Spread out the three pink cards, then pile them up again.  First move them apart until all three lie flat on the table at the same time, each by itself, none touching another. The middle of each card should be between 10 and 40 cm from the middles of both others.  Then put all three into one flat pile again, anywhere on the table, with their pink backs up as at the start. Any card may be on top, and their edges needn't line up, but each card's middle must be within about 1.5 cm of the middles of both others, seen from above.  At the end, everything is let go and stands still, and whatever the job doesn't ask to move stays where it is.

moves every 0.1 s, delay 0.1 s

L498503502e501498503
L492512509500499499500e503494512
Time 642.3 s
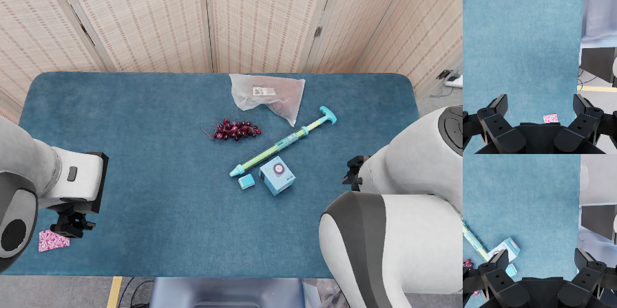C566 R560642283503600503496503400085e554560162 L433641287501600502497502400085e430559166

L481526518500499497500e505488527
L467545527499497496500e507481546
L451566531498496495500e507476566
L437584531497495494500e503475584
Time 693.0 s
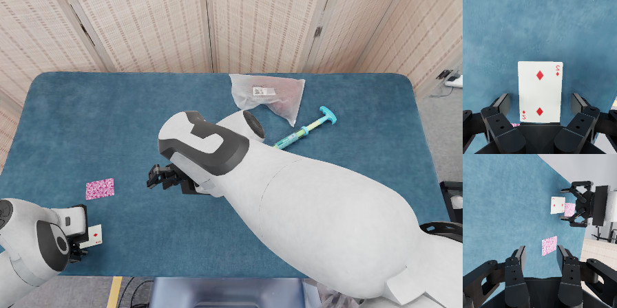C566 R451681308427566484435425484041e540563238 L392715278500600500525500403079e420557230

R487507508499505502500
R486508508499505502500
R486510508499505502500
R487509508500504502500
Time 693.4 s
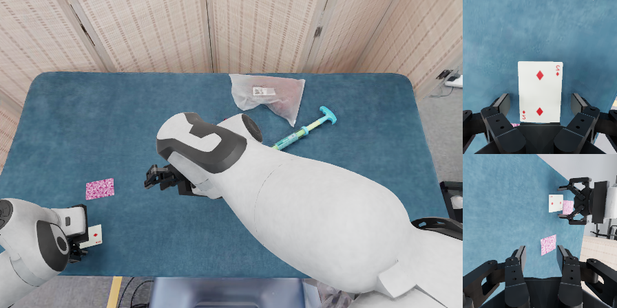C566 R449682308426565485436424487041e540564239 L392715278500600500525500403079e420557230

R490507508500503502500
R492505509501503502500
R493504509
R494503509
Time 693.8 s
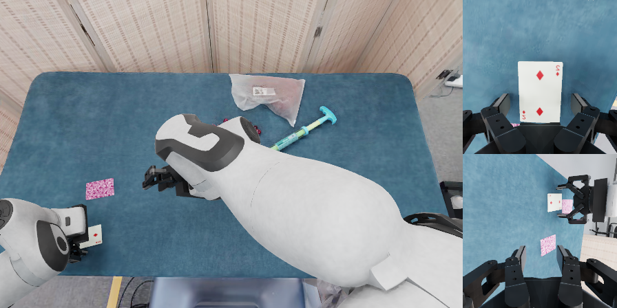C566 R448683308425564486436424489041e539565240 L392715278500600500525500403079e420557230

R494504508
R495504507
R496503505
R498502503
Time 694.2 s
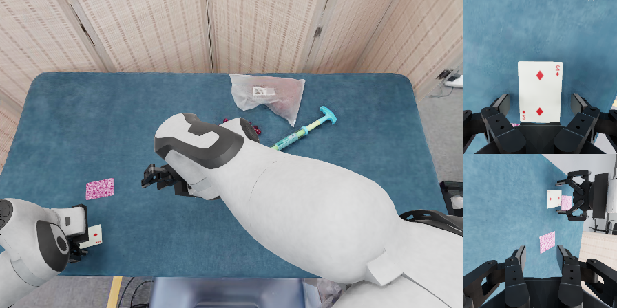C566 R447683309424564488437423489041e539566241 L392715278500600500525500403079e420557230

hold
hold
hold
R501498499
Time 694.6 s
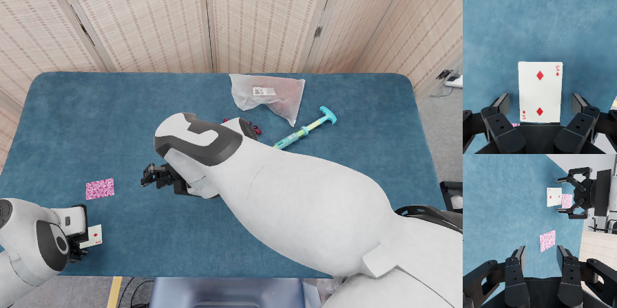C566 R446684310424564488437423489041e538566242 L392715278501600500525500403079e420557230

R501499499
R501499499
R501499499
R501499499
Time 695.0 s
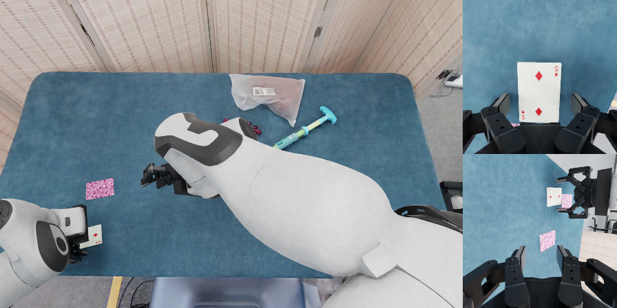C566 R446684310424564488437423489041e538566242 L392715278501600500525499403079e420556229

R501499499
R501499499
R501499499 L498502501500500501495
R501499499 L496504502500501501495
R501499499 L496504502500501501495
R501499499 L497504502
R501499499 L497504502
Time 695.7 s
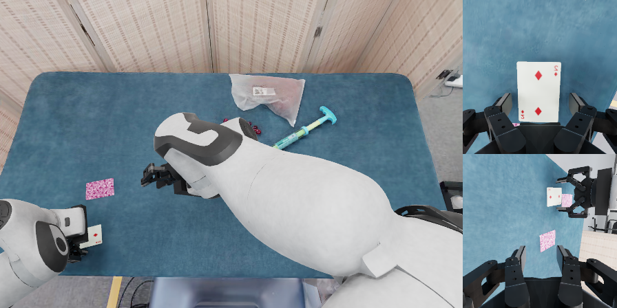C566 R446684310424564488437423489041e539566242 L392715278501600500525500403074e420556229

R501499499 L497504502
R501499499 L497504502
R501499499 L497504502
R501499498 L497504502
R501499498 L497504502
R501500498 L497504502
R501500498 L498504501
L498504501
L498504501
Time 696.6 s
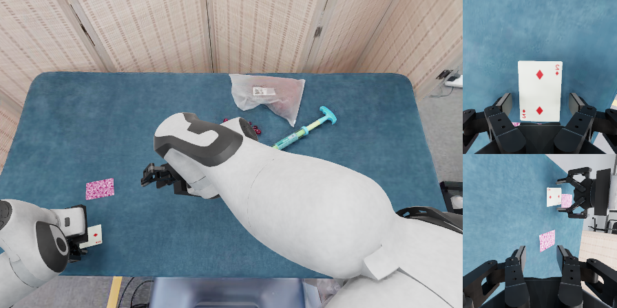C566 R446683310424564488437423489041e539566242 L391715278500600500525500403074e420557230

L498503502
L499501502
L499500503
L499499502
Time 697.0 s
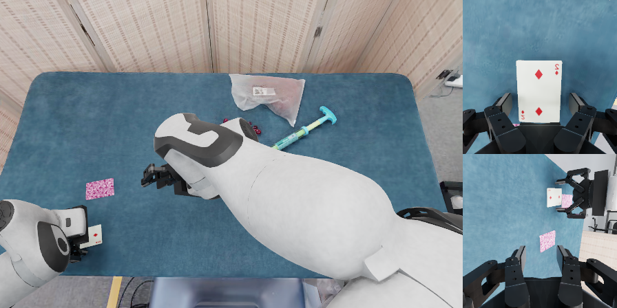C566 R446683310424564488437423489041e539566242 L391716278500600500524500403074e420557231

hold
hold
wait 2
L501499498500500500494
L501499498500500500494
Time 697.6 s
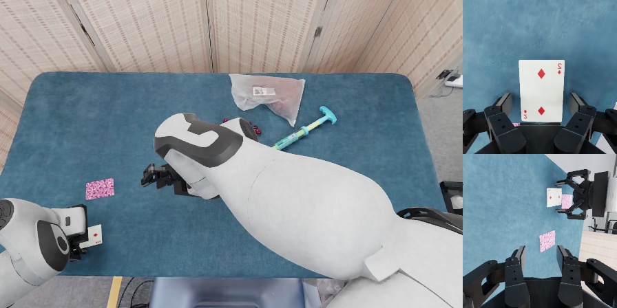C566 R446683310424564488437423489041e539566242 L391716279500600500524500403074e420557231

L501499498500499500487
L501499498500499499493
L501499498500499499486
L501499498500499500493
